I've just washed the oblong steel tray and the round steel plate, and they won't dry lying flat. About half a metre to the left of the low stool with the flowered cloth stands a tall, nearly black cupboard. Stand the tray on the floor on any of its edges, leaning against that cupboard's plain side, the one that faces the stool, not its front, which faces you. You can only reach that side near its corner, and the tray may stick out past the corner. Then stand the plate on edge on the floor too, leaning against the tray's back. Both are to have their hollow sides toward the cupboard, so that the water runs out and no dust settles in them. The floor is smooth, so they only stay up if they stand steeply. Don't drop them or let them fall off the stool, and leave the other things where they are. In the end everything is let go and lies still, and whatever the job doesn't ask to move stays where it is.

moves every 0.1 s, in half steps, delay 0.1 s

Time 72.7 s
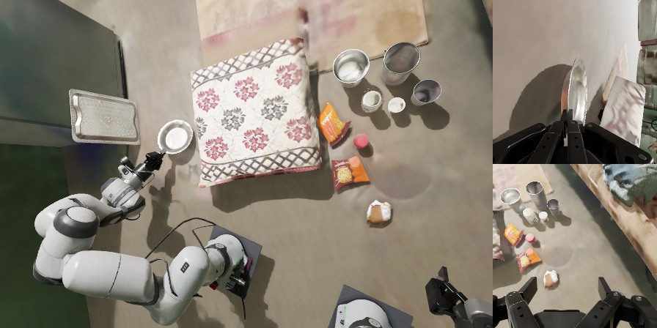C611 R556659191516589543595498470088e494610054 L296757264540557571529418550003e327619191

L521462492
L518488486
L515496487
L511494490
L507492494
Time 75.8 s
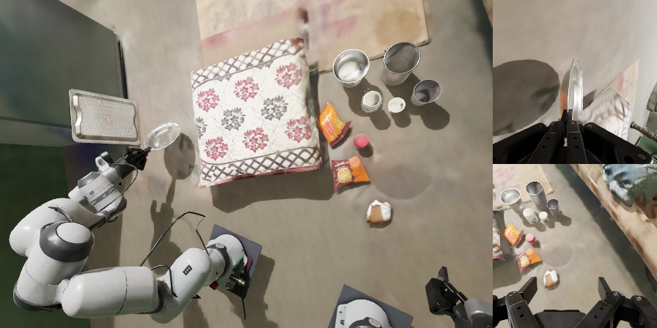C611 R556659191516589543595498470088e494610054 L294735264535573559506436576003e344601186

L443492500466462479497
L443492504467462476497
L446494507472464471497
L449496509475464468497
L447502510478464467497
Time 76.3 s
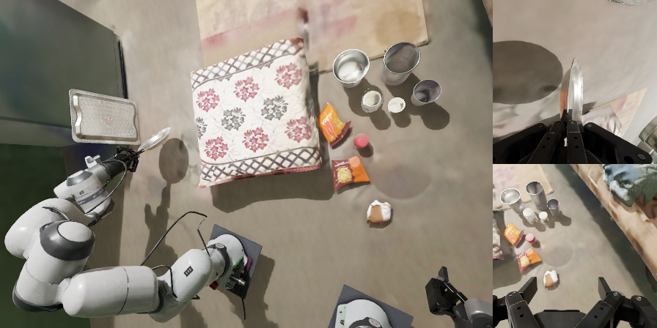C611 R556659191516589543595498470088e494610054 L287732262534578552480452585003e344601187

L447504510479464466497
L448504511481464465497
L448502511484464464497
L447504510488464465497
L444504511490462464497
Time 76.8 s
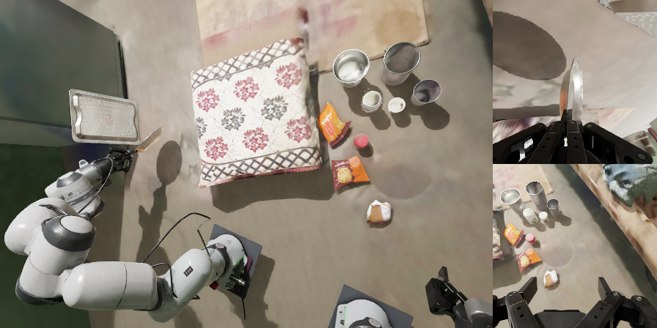C611 R556659191516589543595498470088e494610054 L279729261540576552448472581003e339605188

L444508516495460464497
L444510520499460464497
L447514524502460463497
L446518525504458464497
L448520526505458465497
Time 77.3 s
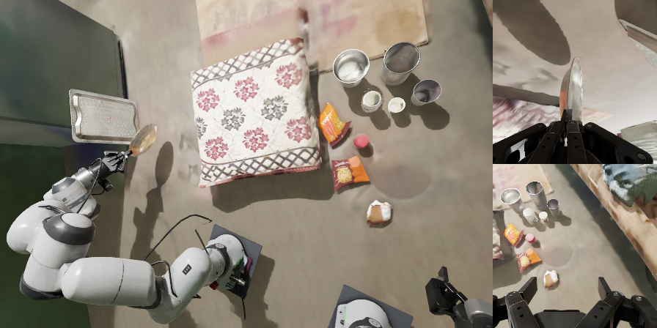C611 R556659191516589543595498470088e494610054 L272729261543568559425491565003e333611188

L450522527507458466497
L451522528510458465497
L453522529512458466497
L453524529514458467497
L453524529515456469497
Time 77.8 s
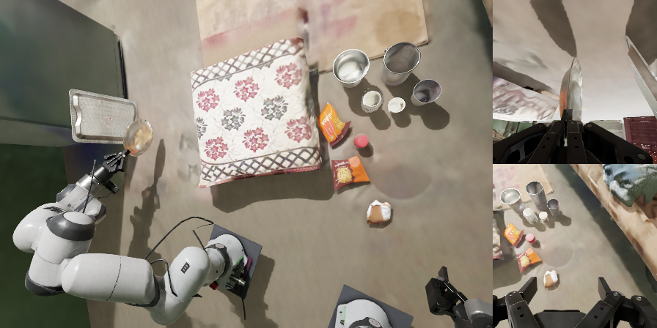C611 R556659191516589543595498470088e494610054 L266732262539556573410508543003e327616187

L455524530516456470497
L456524528518456471497
L458526524518454471497
L459528521519454474497
L460532519514462480497
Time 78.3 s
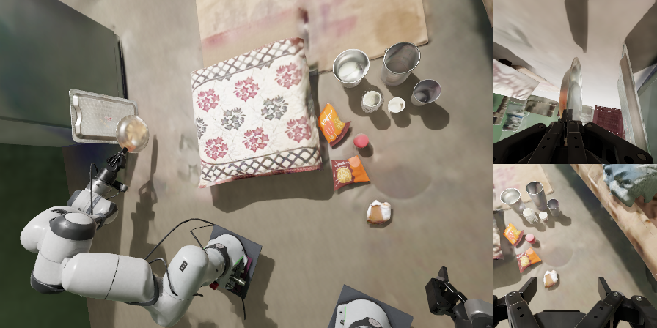C611 R556659191516589543595498470088e494610054 L259734265527541587405523519003e322621185

L463534518510472487497
L464532516506480492497
L464530516504486495497
L464528516502488496497
L463528518501488498497
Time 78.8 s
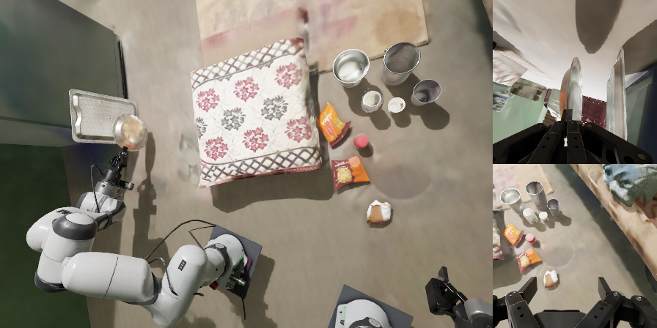C611 R556659191516589543595498470088e494610054 L255737266519534592405531508003e319625184

L464530516501488498497
L464532516503488499497
L466530515500490500497
L472528513500492500497
L474524512499494502497
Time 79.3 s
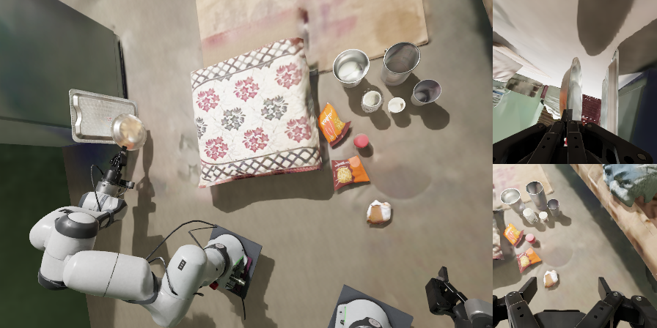C611 R556659191516589543595498470088e494610054 L252739267516532593406533505003e318628184

L477520511499494502497
L480520510499494502497
L481520511499494502497
L484520510499494502497
L488516507
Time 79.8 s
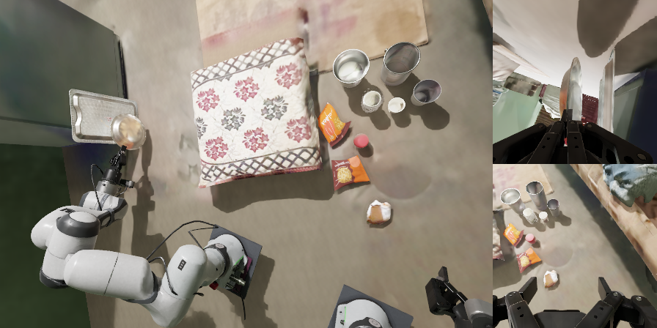C611 R556659191516589543595498470088e494610054 L251740268515531594406533504003e317629185

L494510504
L497504501
hold
hold
hold
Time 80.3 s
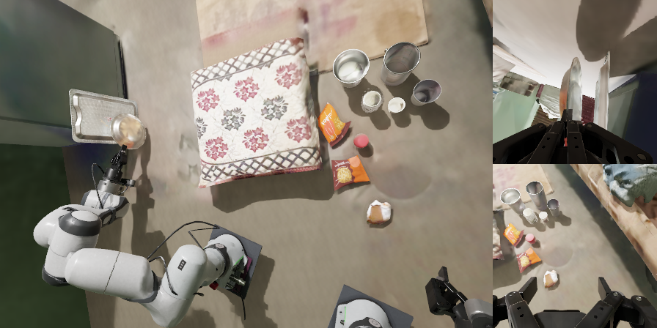C611 R556659191516589543595498470088e494610054 L249742269513532594406533502003e317631185

L504498500
L504498500
L504498500
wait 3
L502498496
L502498496
L502498496
L502498496
L502498496
L502498496
hold
hold
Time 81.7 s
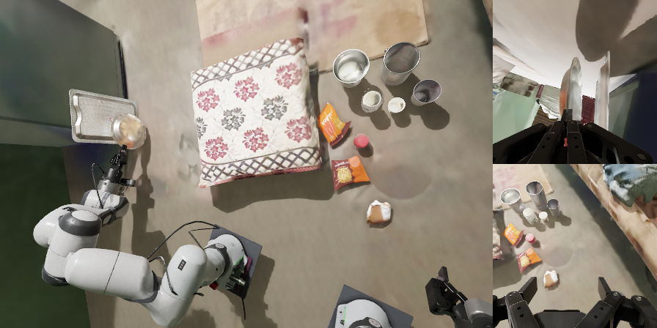C611 R556659191516589543595498470088e494610054 L249742269513532594405532502003e317631185

hold
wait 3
L483510503499504497497
L470516503500506496497
L464520505501506494497
L463528507502506492497
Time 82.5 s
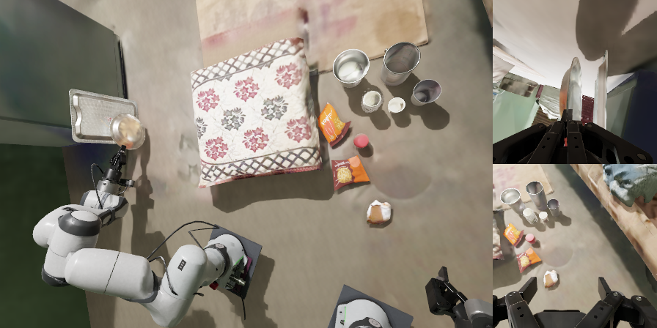C611 R556659191516589543595498470088e494610054 L248742268512532594405531502003e317631185

L468532507502508490497
L472530507503508488497
L478526505503508488497
L480524504503508488497
L484522501502506490497
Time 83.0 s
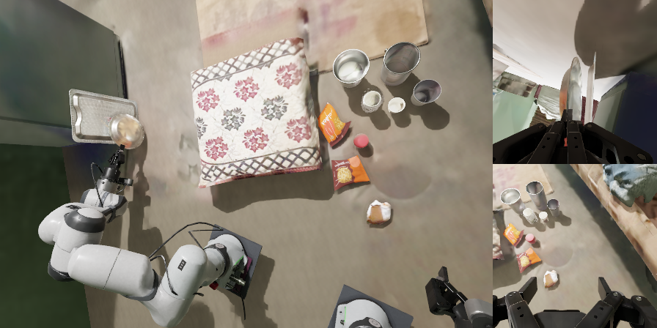C611 R556659191516589543595498470088e494610054 L243745270513532594405533502003e314637186

L487520500502506490497
L490520498502506490497
L493522497502506490497
L495518497504506491497
L497516496504508491497
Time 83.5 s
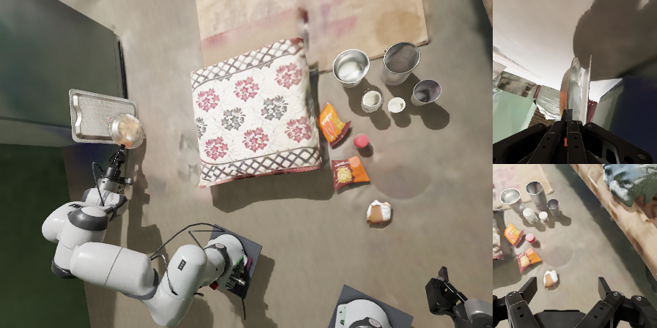C611 R556659191516589543595498470088e494610054 L241747270513532594406534502003e313640186

L497514496503506493497
L497514496502506492497
L499512497502506492497
L499512497502506492497
L499512497503506495497
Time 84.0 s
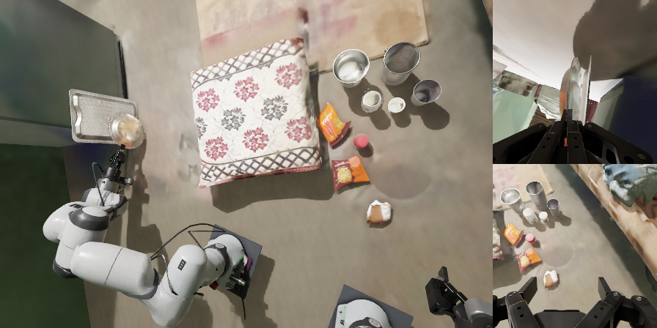C611 R556659191516589543595498470088e494610054 L241748270514532594406535503003e313641186

L499510497502504496497
L500510500
L501508503
L503504504
L503502504
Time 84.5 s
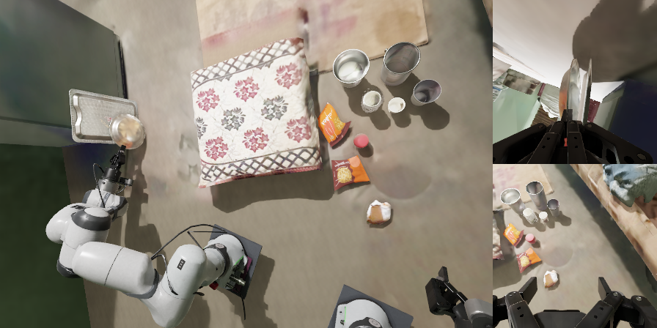C611 R556659191516589543595498470088e494610054 L241749269517530594407537505003e311644185

hold
hold
hold
hold
L500498500497498501514
L500498500497498501505
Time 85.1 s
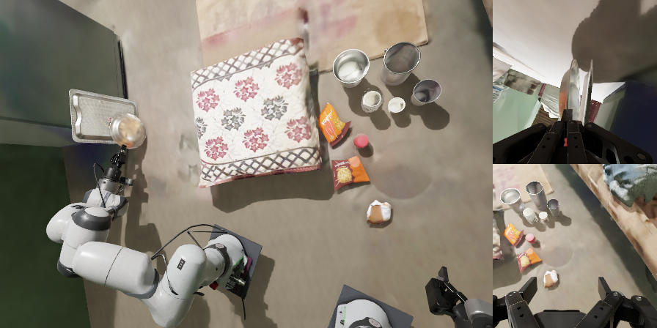C611 R556659191516589543595498470088e494610054 L241749270518530594407537506003e311645185

L503496495497498501509
L504492491
L502486477
L499480464
L500464440
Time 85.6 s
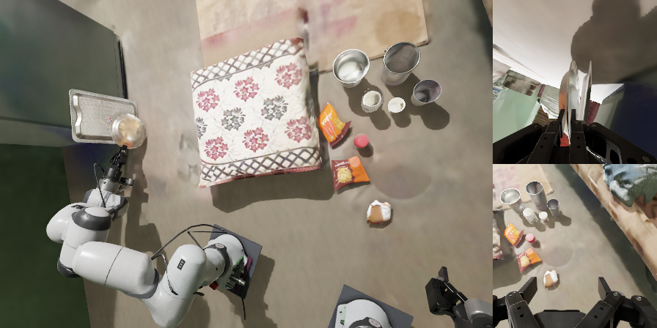C611 R556659191516589543595498470088e494610054 L241750269517531593407537505012e311644185

L504448422
L524412416
L546380418
L559350437507502499500
L555374459506502501500
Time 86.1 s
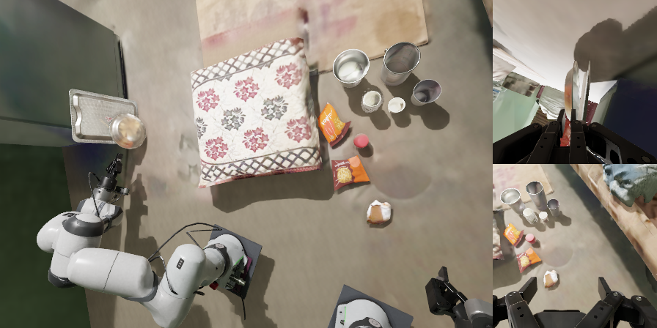C611 R556659191516589543595498470088e494610054 L240742258516533593407537503012e313636181

L554368475506502501500
L545406484
L537436487
L529462489
L522478491
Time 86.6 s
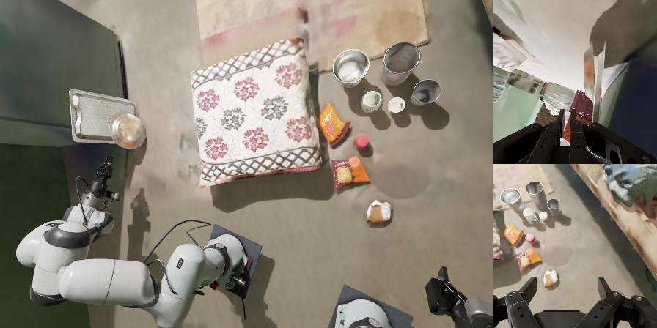C611 R556659191516589543595498470088e494610054 L245726254517532593407536504012e319621177

L514484493
L506488496
L500490500
L496494503
L496498503
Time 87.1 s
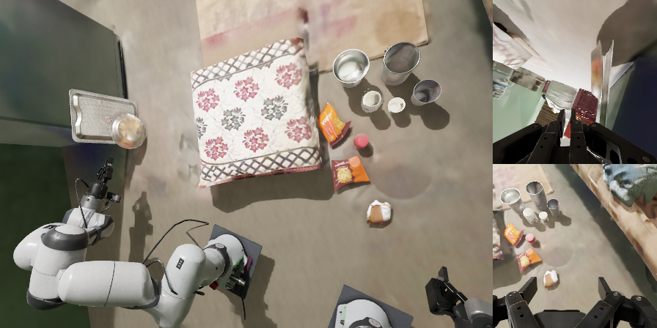C611 R556659191516589543595498470088e494610054 L248723253518531594408538505012e320619177

L496502503
L495502502
L495502502
L496502500
L495502502
L495502502
L495502502
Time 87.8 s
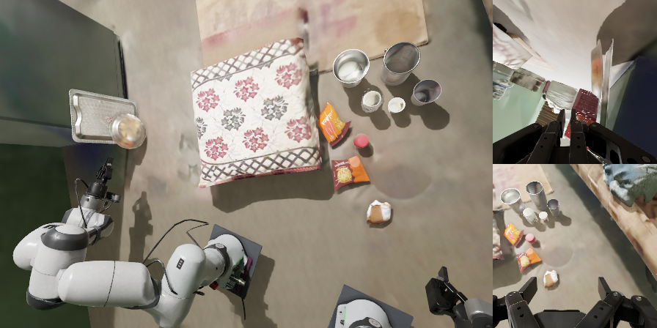C611 R556659191516589543595498470088e494610054 L248723253517531594407537505012e321619177

L495502502
L495502502
L497502501
L497504501
L497504501
L497504501
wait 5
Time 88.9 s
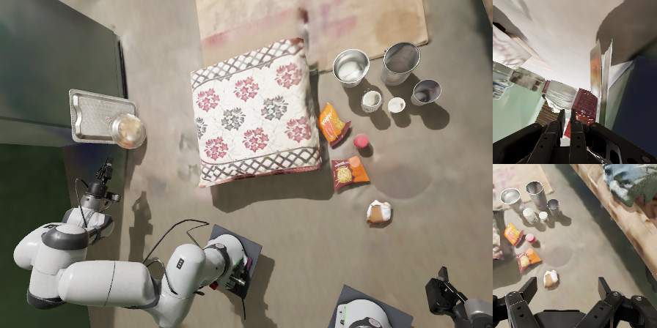C611 R556659191516589543595498470088e494610054 L248724253517530594407537505012e320619177

hold
hold
hold
hold
hold
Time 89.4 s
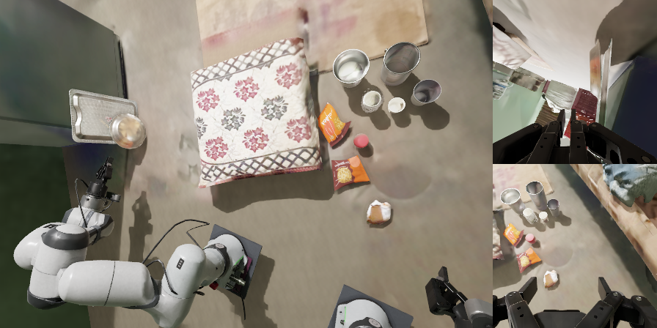C611 R556659191516589543595498470088e494610054 L247724253517530594407537505012e320619177

hold
hold
hold
hold
hold
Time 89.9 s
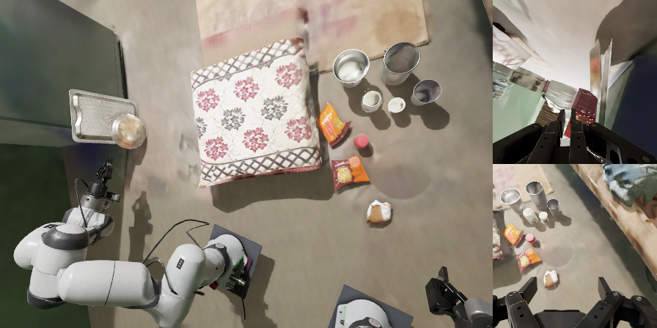C611 R556659191516589543595498470088e494610054 L247724253517530594407537505012e320619177

hold
hold
hold
hold
hold
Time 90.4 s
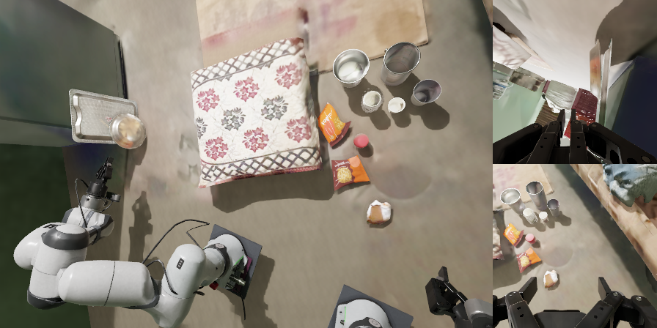C611 R556659191516589543595498470088e494610054 L247724253517530594407537505012e320619177

done
